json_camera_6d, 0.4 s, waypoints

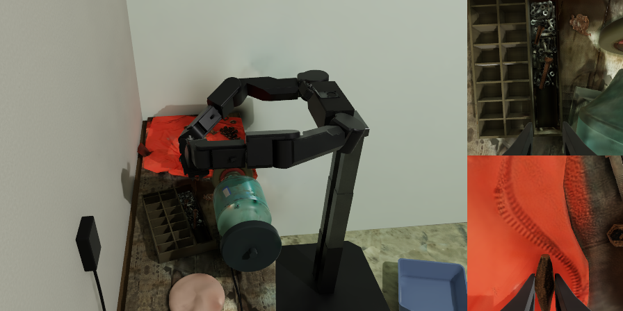R -190 64 1966, 8 83 55, -22 55 -80, 16. L -132 74 1511, -12 57 81, 95 -18 26, 24. Camera 1177, 0 -83 -56
{"right": {"position": [-0.190, 0.064, 1.966], "rotation": [0.971, 0.056, -0.231, -0.223, 0.552, -0.804], "gripper": 0.016}, "left": {"position": [-0.132, 0.074, 1.511], "rotation": [-0.292, -0.805, 0.517, 0.949, -0.176, 0.262], "gripper": 0.024}}

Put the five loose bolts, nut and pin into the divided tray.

{"right": {"position": [-0.190, 0.026, 1.915], "rotation": [0.947, 0.080, -0.311, -0.309, 0.495, -0.812], "gripper": 0.000}, "left": {"position": [-0.132, 0.075, 1.511], "rotation": [-0.292, -0.806, 0.515, 0.949, -0.176, 0.263], "gripper": 0.026}}
